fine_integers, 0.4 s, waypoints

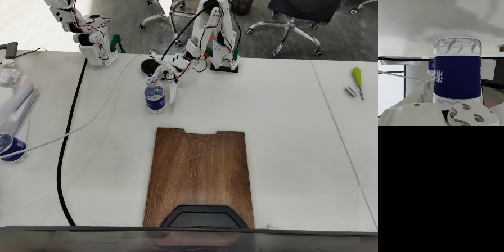R 192 -220 60, 61 -73 -30, 76 64 -1, 89. Camera 553 -57 481, -51 -7 -86, -13 99 0
19191,-21962,6021,8061,17489,-6016,8949

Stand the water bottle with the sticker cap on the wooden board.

20775,-21979,5838,7818,17592,-5826,4360
